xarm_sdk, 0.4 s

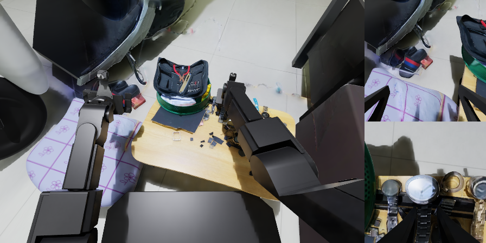R 667 -174 22, 34 -9 -94, -23 -97 1, 27. L 601 277 163, 84 10 -54, 1 -99 -16, 99. Base. Camera 218 27 626, 51 0 -86, -1 -100 0
right.set_servo_cartesian([667.2, -173.7, 21.5, 179.6, -20.3, -13.0])
right.set_gripper_position(233)
left.set_servo_cartesian([600.8, 277.3, 163.0, -163.8, -55.7, -12.8])
left.set_gripper_position(844)
base.move(0.0, 0.0, 0.0)

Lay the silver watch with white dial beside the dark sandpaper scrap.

right.set_servo_cartesian([667.0, -171.6, 19.5, 179.5, -20.2, -13.1])
left.set_servo_cartesian([600.8, 277.1, 163.0, -163.8, -55.7, -12.9])
base.move(-0.1, 0.0, 0.0)
